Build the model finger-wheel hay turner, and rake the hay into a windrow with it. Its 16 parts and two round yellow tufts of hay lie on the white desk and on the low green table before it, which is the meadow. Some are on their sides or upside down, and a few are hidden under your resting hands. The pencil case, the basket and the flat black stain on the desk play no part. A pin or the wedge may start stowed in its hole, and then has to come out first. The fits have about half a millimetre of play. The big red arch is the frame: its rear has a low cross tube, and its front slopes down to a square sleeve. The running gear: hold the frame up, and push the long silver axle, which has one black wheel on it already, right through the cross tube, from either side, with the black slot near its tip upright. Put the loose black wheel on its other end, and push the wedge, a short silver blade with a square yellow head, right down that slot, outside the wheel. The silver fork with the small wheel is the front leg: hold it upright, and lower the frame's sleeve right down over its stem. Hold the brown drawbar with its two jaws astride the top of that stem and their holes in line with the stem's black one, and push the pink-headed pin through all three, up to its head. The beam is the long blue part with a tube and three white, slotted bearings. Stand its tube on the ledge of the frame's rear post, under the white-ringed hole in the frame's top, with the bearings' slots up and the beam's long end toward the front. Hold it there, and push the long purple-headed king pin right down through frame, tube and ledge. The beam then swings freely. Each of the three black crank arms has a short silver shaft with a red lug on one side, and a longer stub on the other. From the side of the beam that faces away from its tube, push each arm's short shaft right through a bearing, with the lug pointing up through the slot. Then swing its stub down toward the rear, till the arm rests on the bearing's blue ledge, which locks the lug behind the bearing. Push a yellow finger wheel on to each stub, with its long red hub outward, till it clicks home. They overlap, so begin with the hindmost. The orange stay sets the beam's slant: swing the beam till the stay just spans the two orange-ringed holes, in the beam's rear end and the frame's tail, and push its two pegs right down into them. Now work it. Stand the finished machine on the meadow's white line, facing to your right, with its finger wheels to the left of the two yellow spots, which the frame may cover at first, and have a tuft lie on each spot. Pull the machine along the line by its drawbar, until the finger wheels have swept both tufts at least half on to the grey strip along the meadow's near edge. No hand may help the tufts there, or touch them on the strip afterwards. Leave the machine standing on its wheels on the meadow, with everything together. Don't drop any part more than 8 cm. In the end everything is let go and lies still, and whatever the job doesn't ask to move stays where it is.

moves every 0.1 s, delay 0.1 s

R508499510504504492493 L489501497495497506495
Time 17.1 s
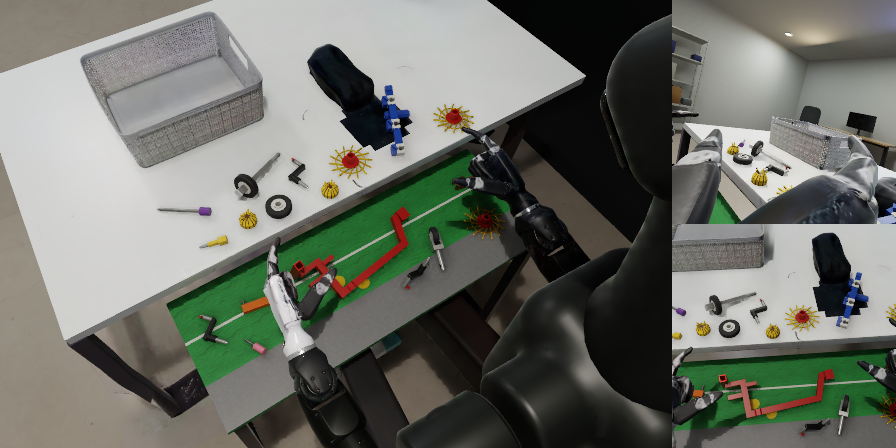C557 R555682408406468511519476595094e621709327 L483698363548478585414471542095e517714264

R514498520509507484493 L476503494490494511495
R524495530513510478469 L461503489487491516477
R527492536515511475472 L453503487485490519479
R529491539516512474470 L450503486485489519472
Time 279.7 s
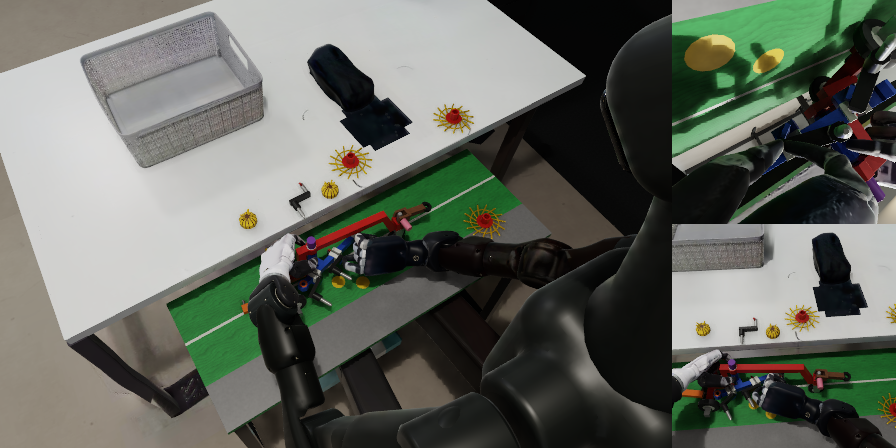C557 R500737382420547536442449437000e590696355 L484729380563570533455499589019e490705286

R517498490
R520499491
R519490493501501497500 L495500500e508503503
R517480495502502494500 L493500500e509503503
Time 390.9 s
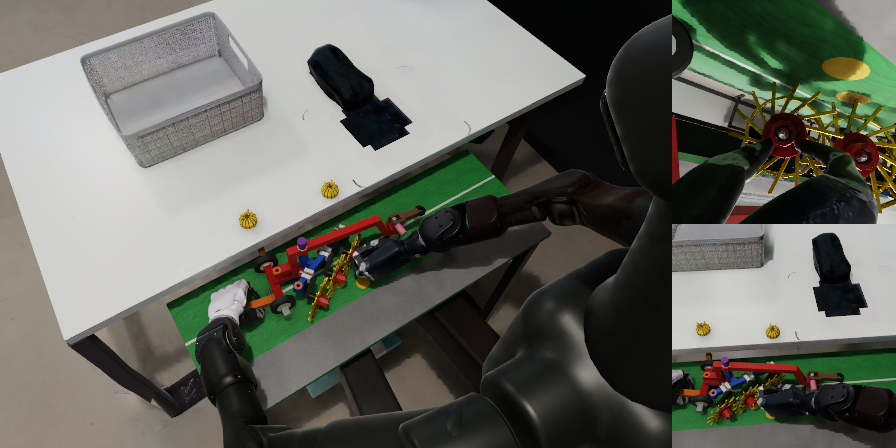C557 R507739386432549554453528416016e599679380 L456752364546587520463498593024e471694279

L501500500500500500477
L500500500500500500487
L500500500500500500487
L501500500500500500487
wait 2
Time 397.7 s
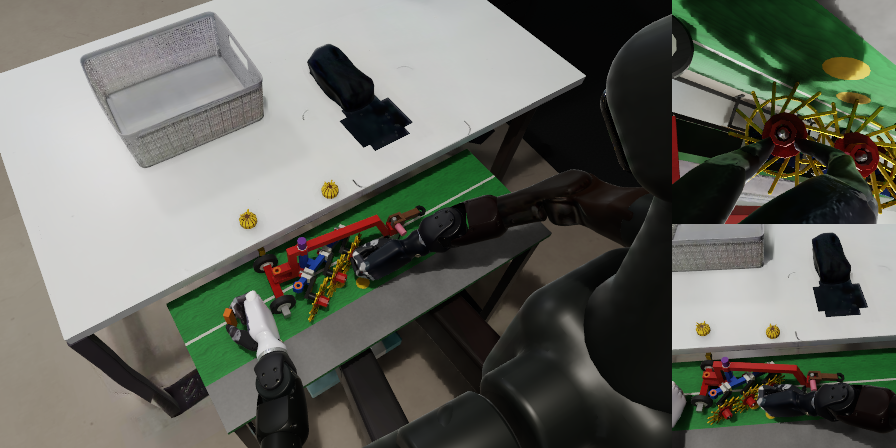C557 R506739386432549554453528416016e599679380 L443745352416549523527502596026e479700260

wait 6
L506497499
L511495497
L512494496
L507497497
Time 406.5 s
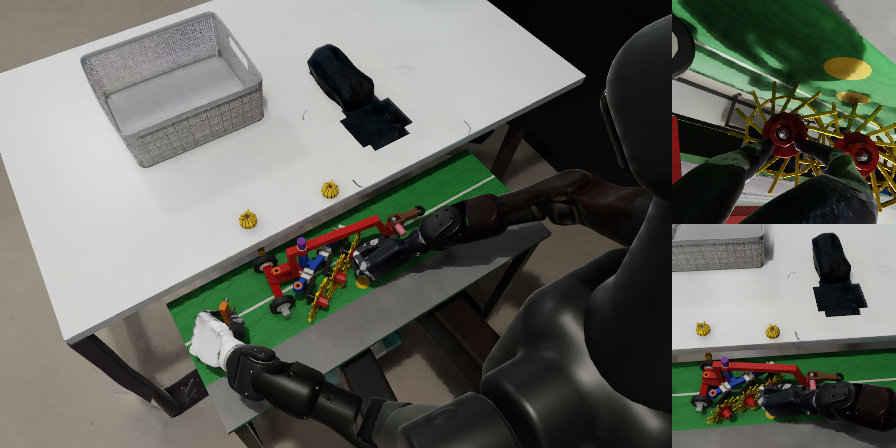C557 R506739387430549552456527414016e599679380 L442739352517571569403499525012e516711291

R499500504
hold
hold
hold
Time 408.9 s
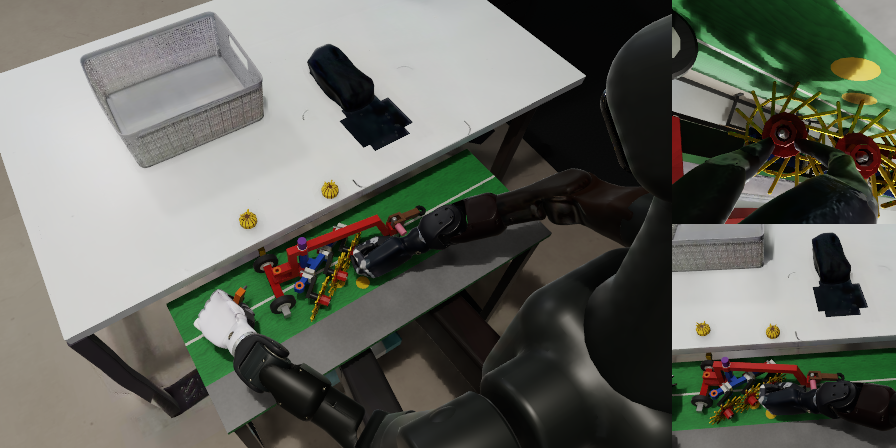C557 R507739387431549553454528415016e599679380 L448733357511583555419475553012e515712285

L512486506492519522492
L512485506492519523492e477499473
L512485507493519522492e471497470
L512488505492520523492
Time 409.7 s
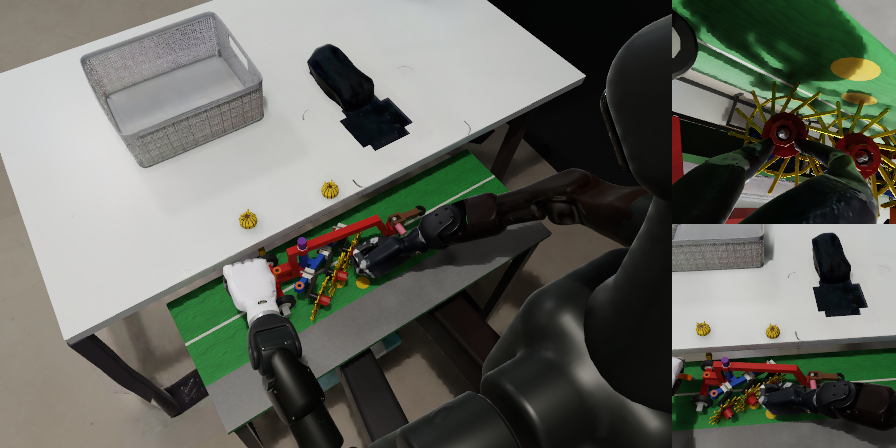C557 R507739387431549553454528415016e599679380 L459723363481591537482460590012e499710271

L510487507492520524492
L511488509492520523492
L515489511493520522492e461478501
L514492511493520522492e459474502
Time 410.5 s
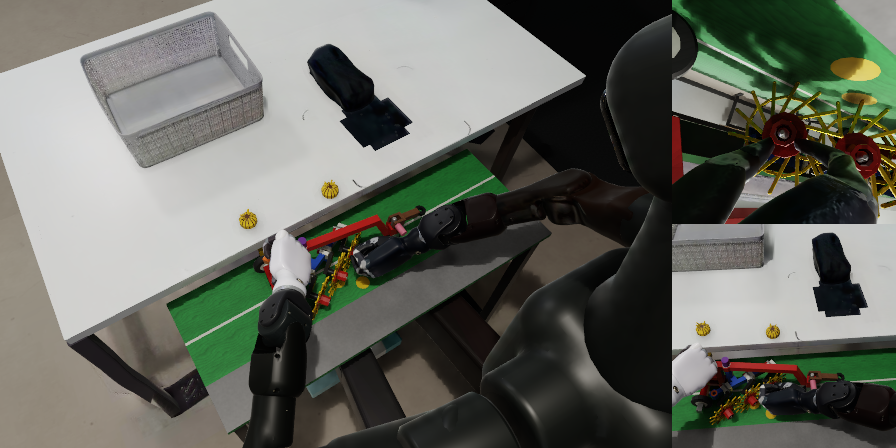C557 R507739387431549553454528415016e599679380 L469719370447576538549491586012e473696270

L501515503497508510492
L499515501499503504492
L502515500e492492502
L501508500e491491502
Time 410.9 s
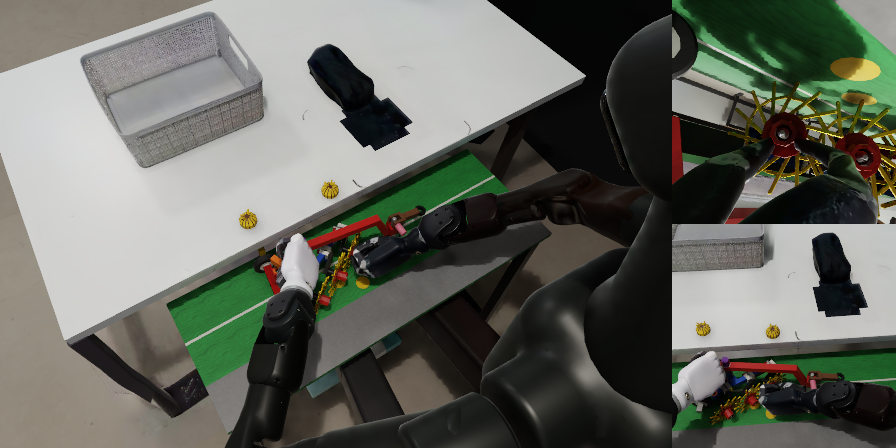C557 R507739387431549553454528415016e599679380 L471725371443571541559501581012e468692272

L499502499
L498498500
hold
hold
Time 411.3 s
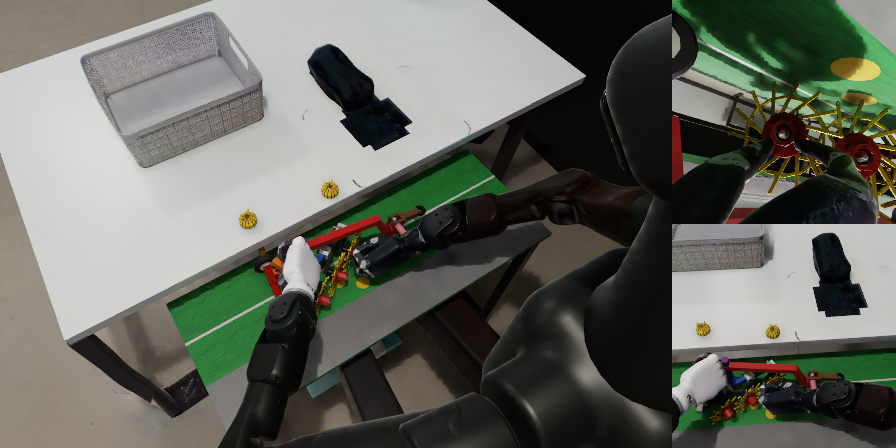C557 R507739387431549553454528415016e599679380 L471726371443571541559502581012e466690272

hold
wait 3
L499499500500500498492
L498499500499500496492
L496499500e489488503
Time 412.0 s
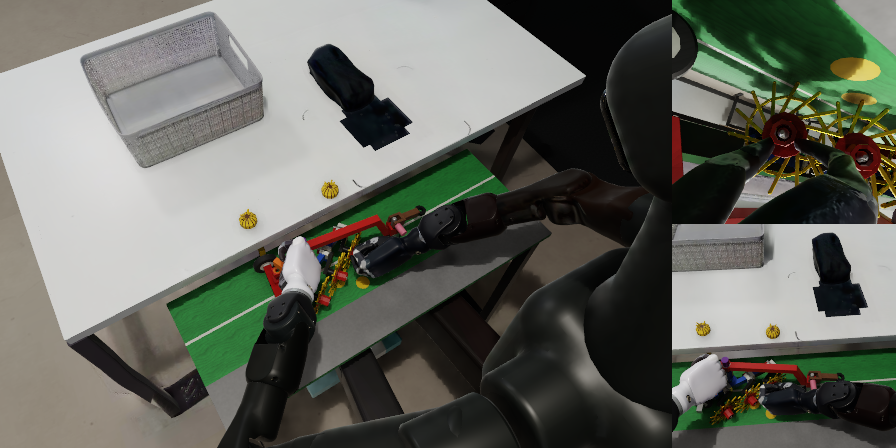C557 R507739387431549553454528415016e599679380 L471726371445573541560500580012e466689272

L497500501e488487503
L498502500
L500503500
L501505499
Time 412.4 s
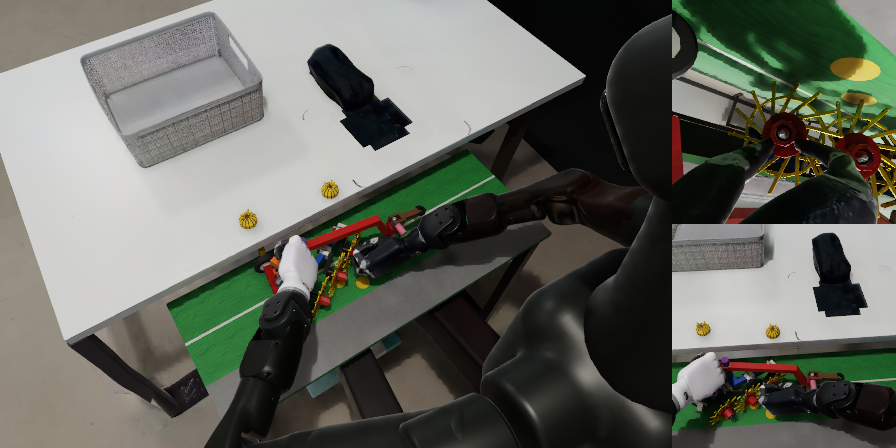C557 R507739387431549553454528415016e599679380 L470726371445573541559500580012e463686273

L501506500e496495502
L501508499e496495503
L500507499
L500504500
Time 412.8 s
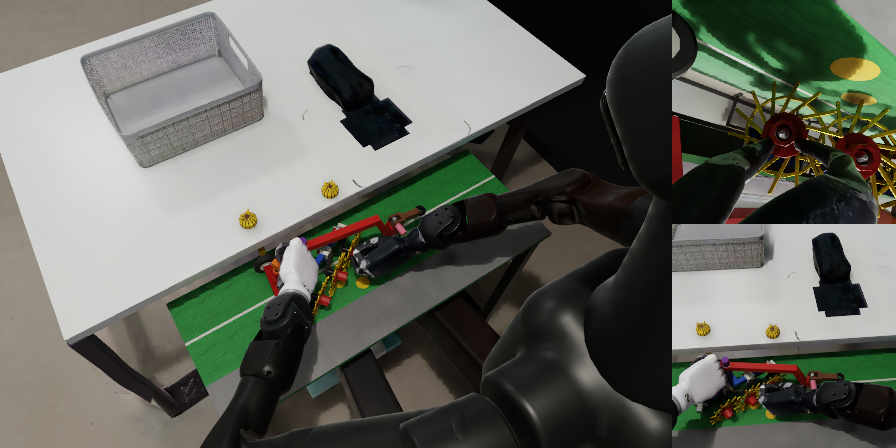C557 R507739387431549553454528415016e599679380 L470728371445573541559500580012e462685274

L501503500
L500502499
L500502499
L500502499
L501502499
L501502499
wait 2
L500503500
L501505500500501500492
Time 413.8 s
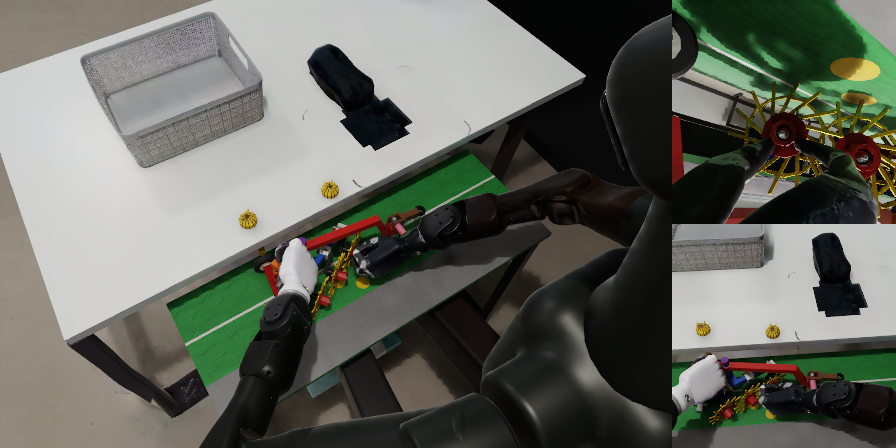C557 R507739387431549553454528415016e599679380 L470729371445573541559500580012e462685274

L500506500
L499506500
L499504500
L500505500
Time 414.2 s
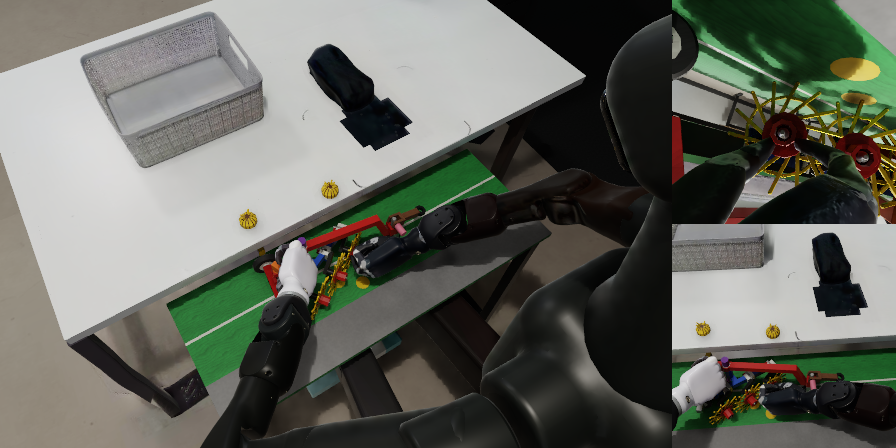C557 R507739387431549553454528415016e599679380 L470731371446573541560500580012e462686274

L500507501
L500505501
L501502500
L501502499
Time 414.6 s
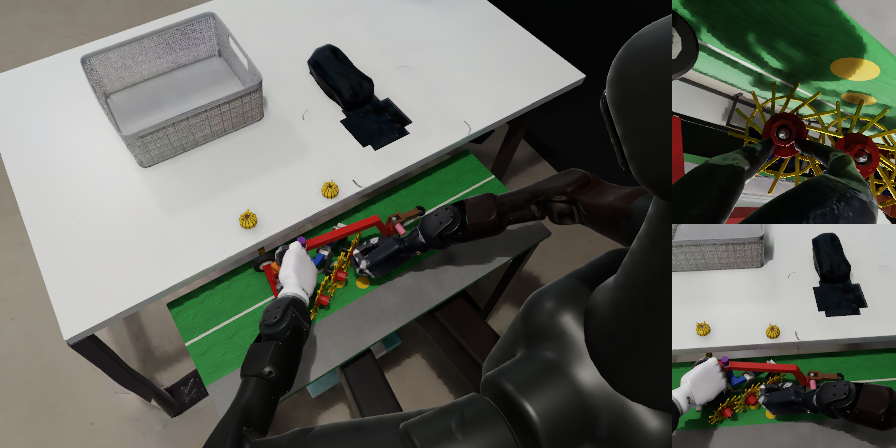C557 R507739387431549553454528415016e599679380 L470732372446573542560499580012e463686274

L501502500
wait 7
L500501499500500500514
L500501499500500500512
L500501499500500500508
L500498500
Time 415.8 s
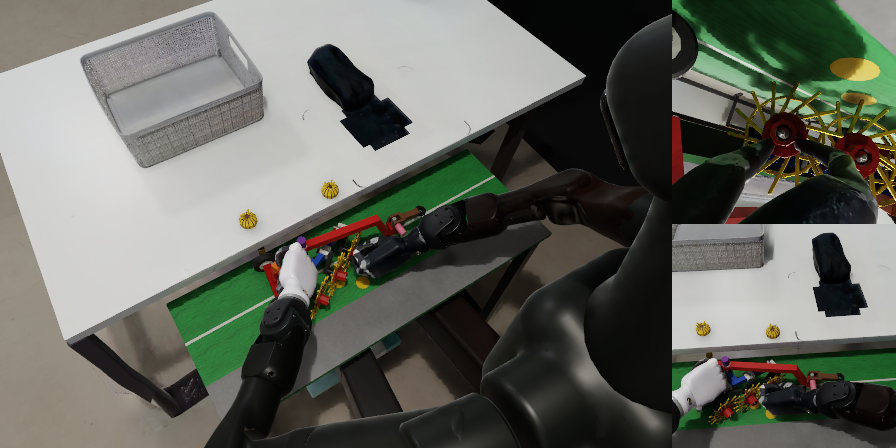C557 R507739387431549553454528415016e599679380 L470733371446573541560500580014e463687274

L500497501
L500498501
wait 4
L505491498
L509484496
L510481494
L509481493
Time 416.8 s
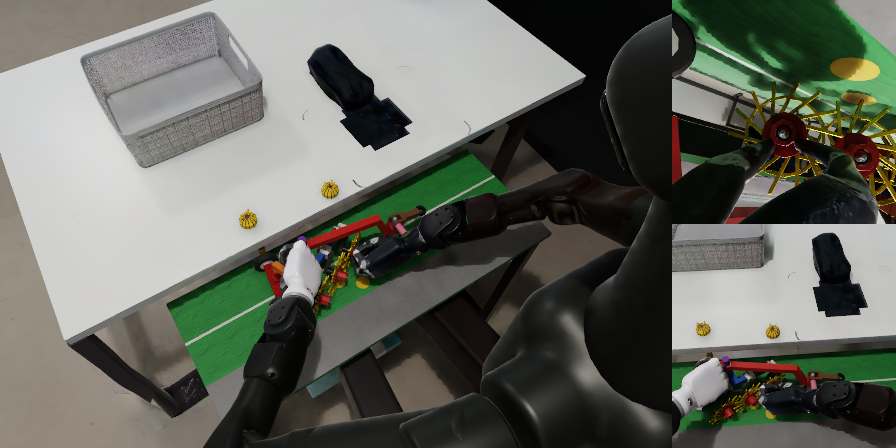C557 R507739387431549553454528415016e599679380 L473728370446573542560499580014e462686274

L505488495
L501496497
L498501498
L498502498
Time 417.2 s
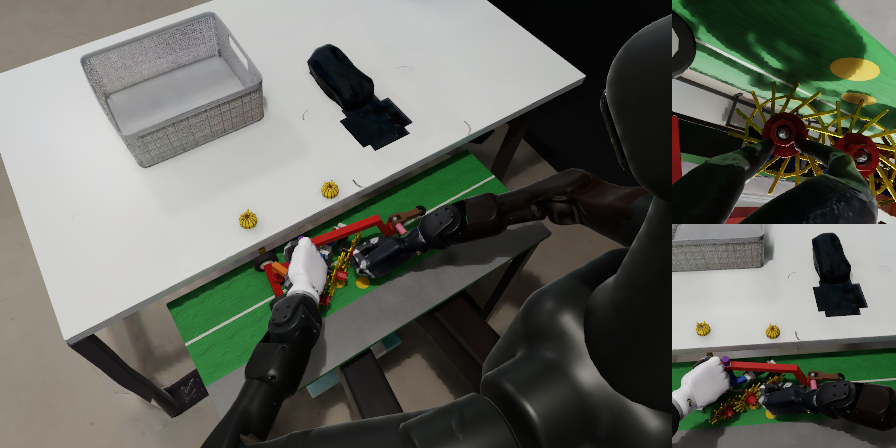C557 R507739387431549553454528415016e599679380 L475724370446572543561498579014e462685273

L499502498
L499502499
L499501499
hold
hold
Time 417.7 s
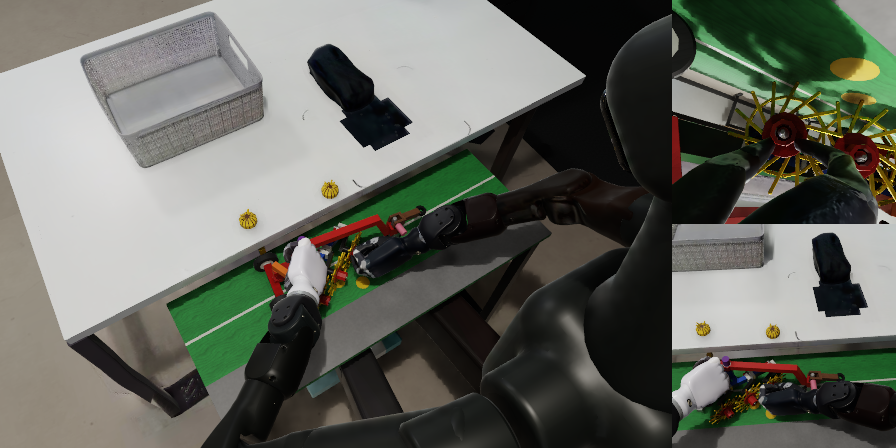C557 R507739387431549553454528415016e599679380 L474725369446573542560499580014e461685272

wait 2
L493488497499496495500
L486476494499492491500
L482465497499485486508
L484463500499481481508
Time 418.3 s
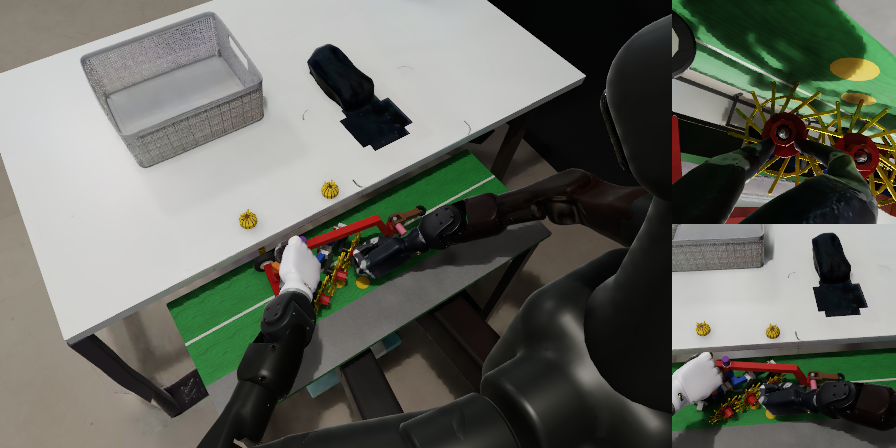C557 R507739387431549553454528415016e599679380 L471721366451580534552496585015e460683271

L491465507500480480513
L496470511500480479511
L503478514500480478513
L507482516500480479510
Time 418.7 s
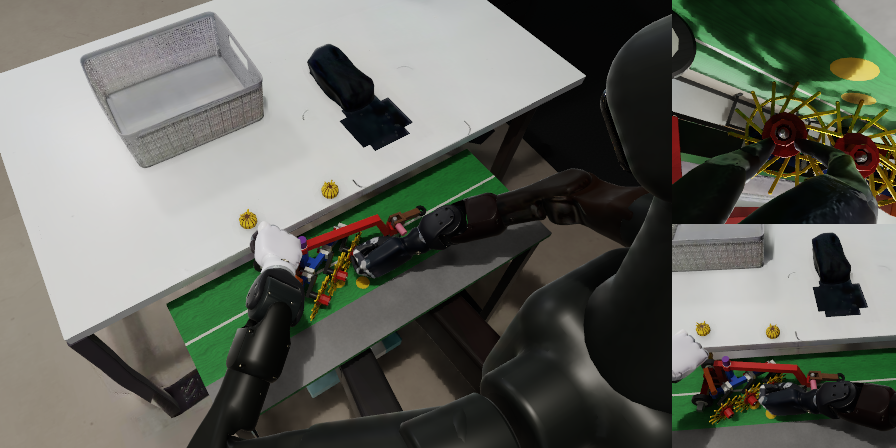C557 R507739387431549553454528415016e599679380 L467711367469593518522489597027e459682275

L512487517499480478510
L515490519500480477508
L520496522500480477506
L525502524499481477500e539526538
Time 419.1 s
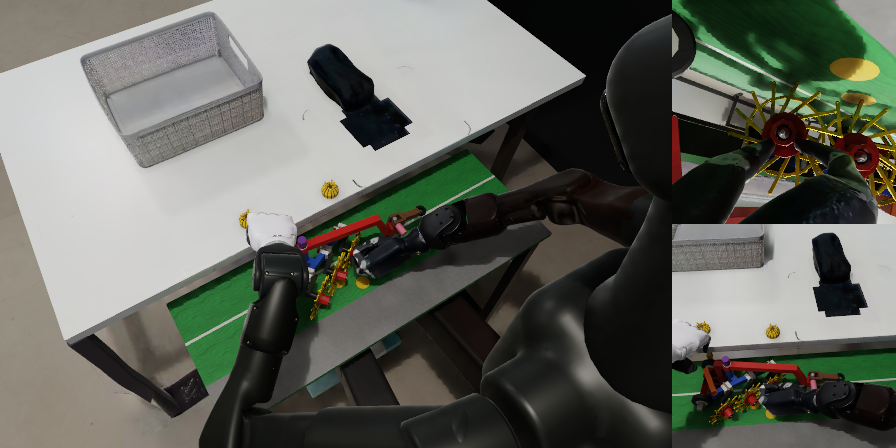C557 R507739387431549553455528415016e599679380 L471707372495599510489490599036e466687286

L532510527499483479500e549530539
L539517529500483479500
L533522520499490486500
L524523513500496493500
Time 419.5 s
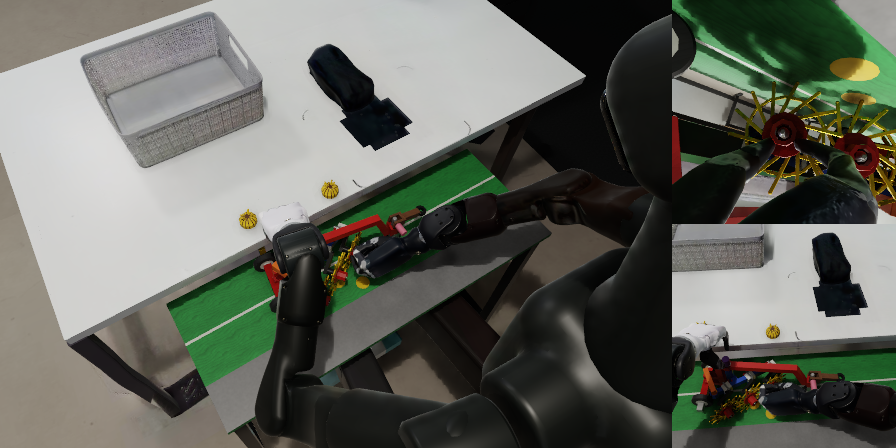C557 R507739387431549553455528415016e599679380 L482712381520598510464498593036e481696298

L509514505e525512504
L503507501e517508502
L503501501
hold
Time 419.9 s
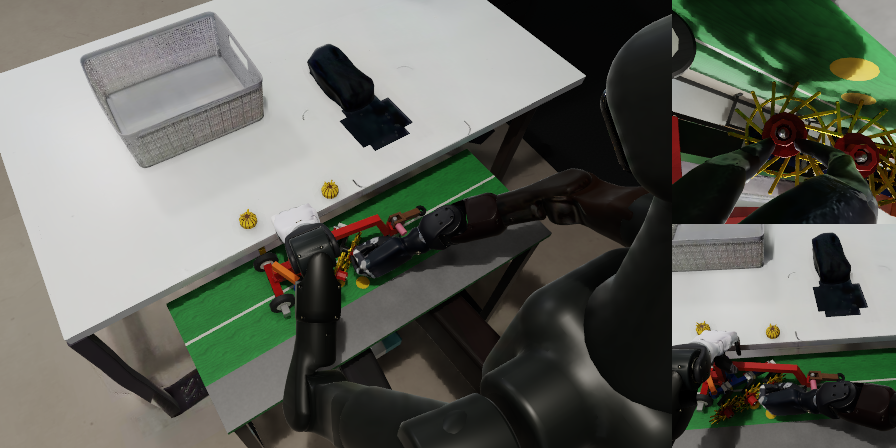C557 R507739387431549553455528415016e599679380 L486716384523597511461499592036e489700300

hold
hold
R500500500500500500522
R500500500500500500522
R500500500500500500513
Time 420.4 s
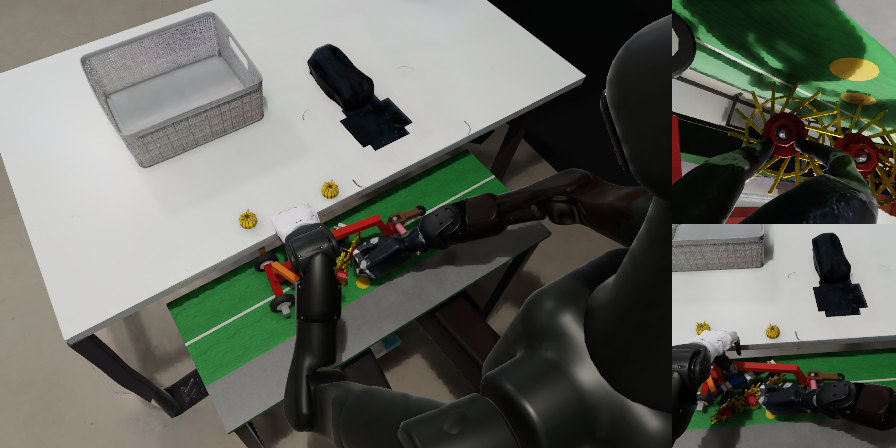C557 R507740387431549553455528415021e599679380 L486716384523597511461499592036e489700300

R497496502501501501505
R496494503
R497496503
R498497502
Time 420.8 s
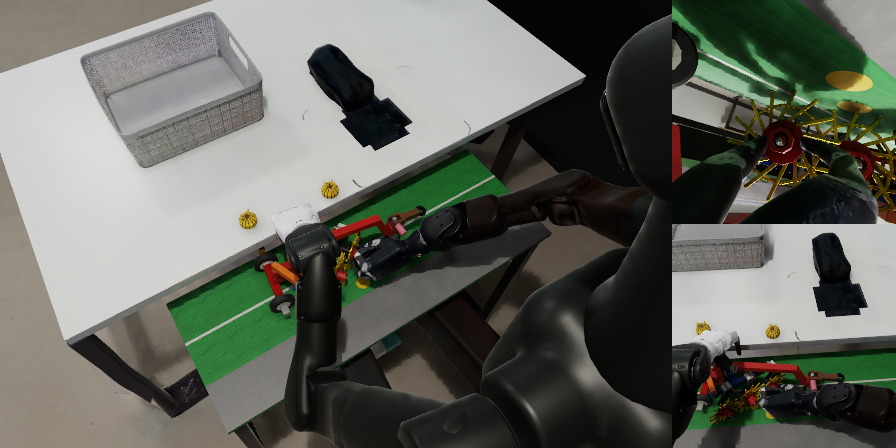C557 R508741387432550553455528415027e599679380 L486716384523597511461499592036e489700300

R499498501
R499498501
hold
hold
hold
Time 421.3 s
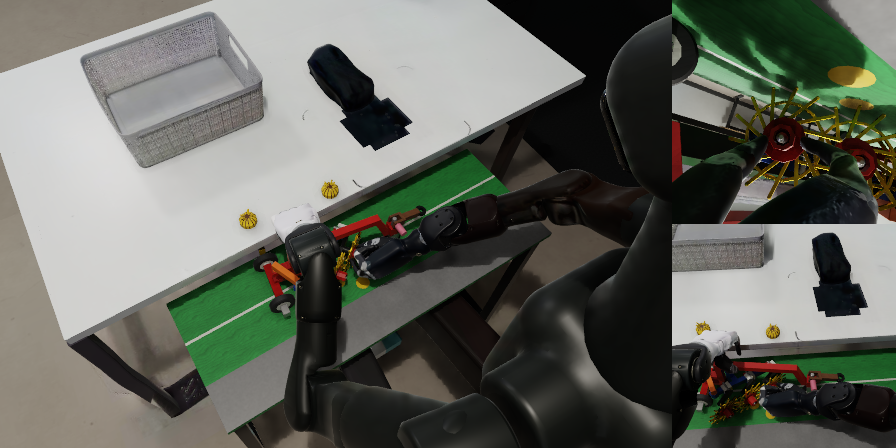C557 R507740387432550554455528416027e599679380 L486716384523597511461499592036e489700300

hold
L493492494500500500493
L486484488500500500493
L477491483501500501465e496503488
L471502479502500502466e500507480
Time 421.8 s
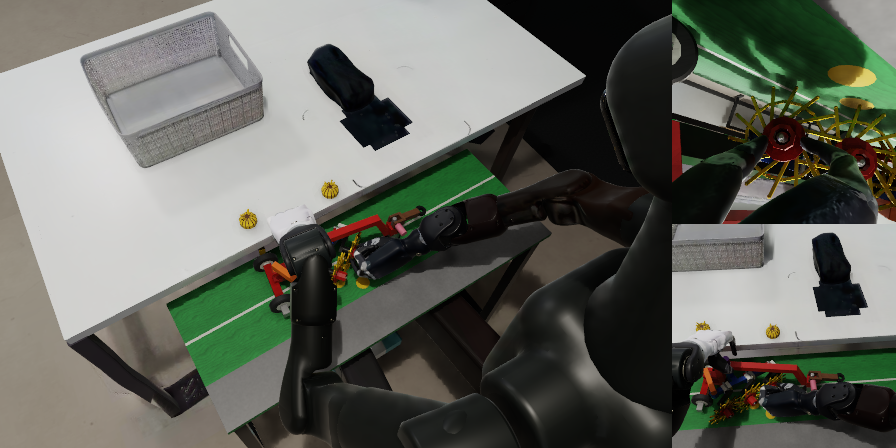C557 R507740387432550554454528416027e599679380 L483713381523597511461499592021e487700298

L474511476
L485509484
L488511490
L492514494
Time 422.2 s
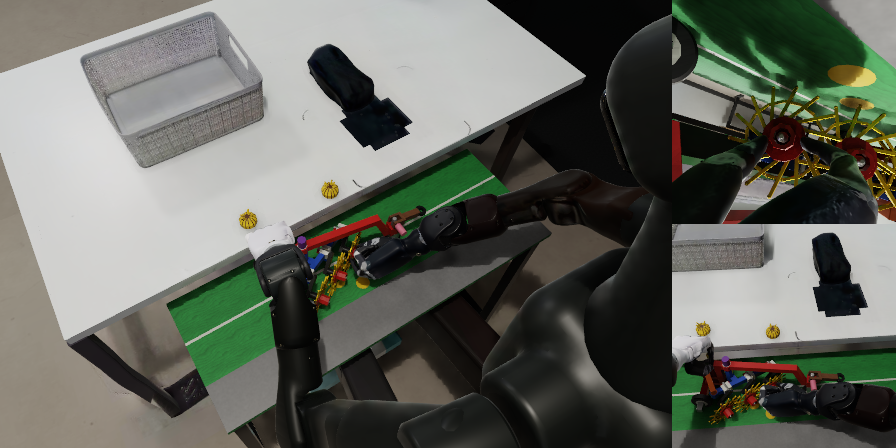C557 R507740387432550554454528416027e599679380 L474716374522597512461497592000e487702291

L493516493
L493515493e506505492
L495509496e506504496
L498508499
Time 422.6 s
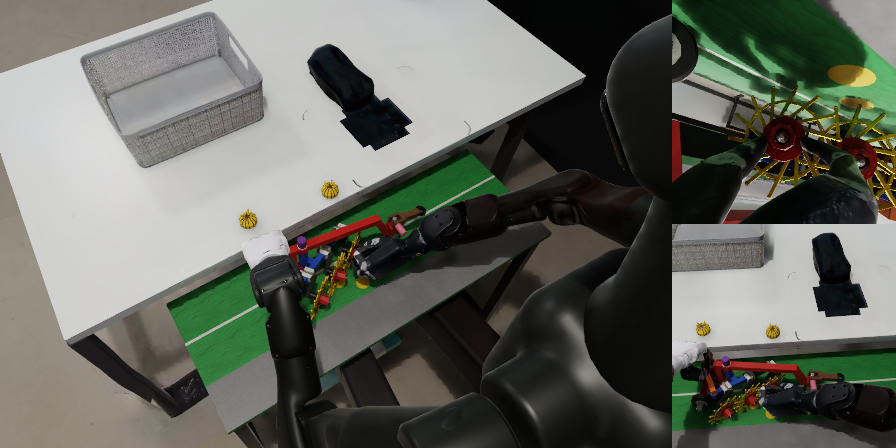C557 R507740387432550554454528416027e599679380 L472721371522597511461498592000e488703288

L500507500
L500508499
L500508499
L499508499
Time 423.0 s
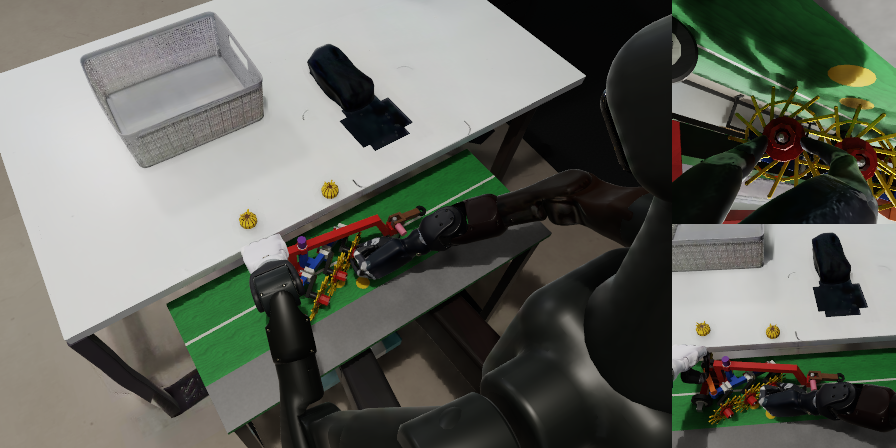C557 R507740387432550554454528416027e599679380 L472724371522597512461498592000e489704287

L499507500
L500504500
hold
hold
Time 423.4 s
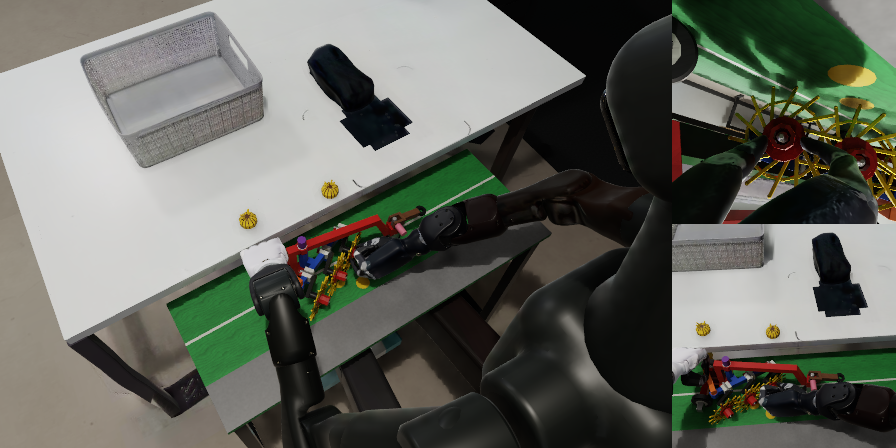C557 R507740387432550554454528416027e599679380 L471726371522597511461498592000e489705287

hold
hold
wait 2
L499504501
L497506502
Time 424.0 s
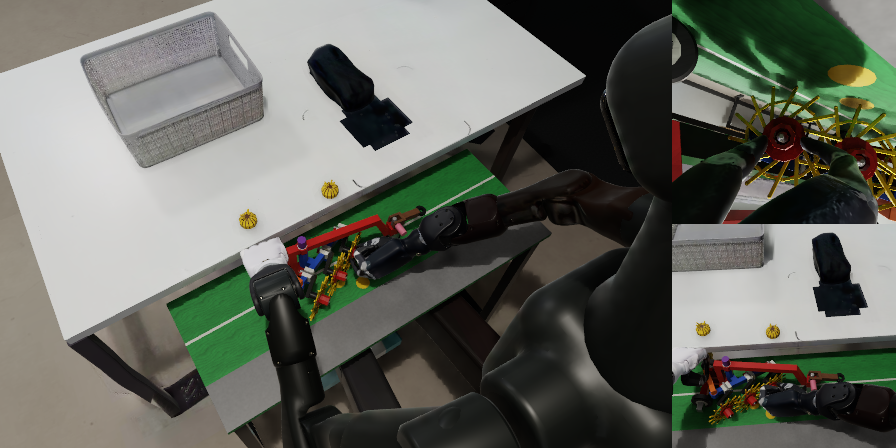C557 R507740387432550554454528416027e599679380 L471726371522597512461498592000e489705286

L498506501
L499506500
L500507500
L501505499
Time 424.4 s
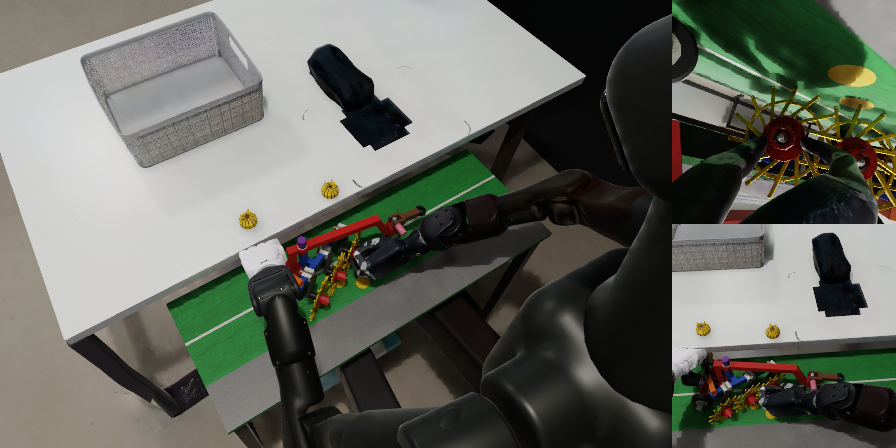C557 R507740387432550554454528416027e599679380 L470729371522597512461497592000e489705286

L501506499
L501508499
L501507499
L501507497
